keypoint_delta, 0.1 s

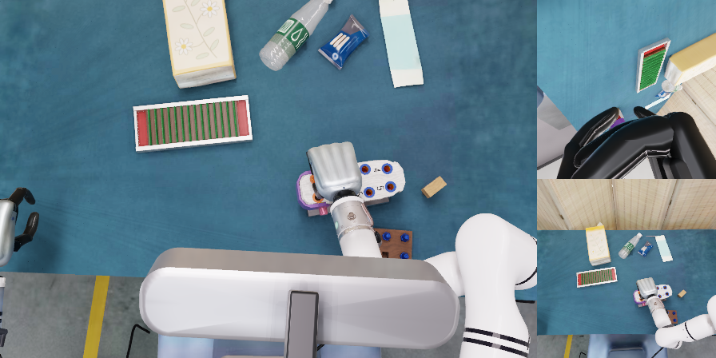R 89 1006 192, -47 88 -8, -17 0 99, 15, tips -20 104 108, -41 118 136, -43 79 92, -54 79 74, -68 84 61. L -414 931 125, 62 67 40, -6 -47 88, 15, tips 28 98 113, 53 114 133, 49 78 87, 63 78 74, 72 83 55. Camera 1117, 0 98 19, 100 0 0

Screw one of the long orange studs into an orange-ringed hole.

R501501498501500488500501516t499499503i500502501 L500500500500498504501502496t500500499i500500500r500500500
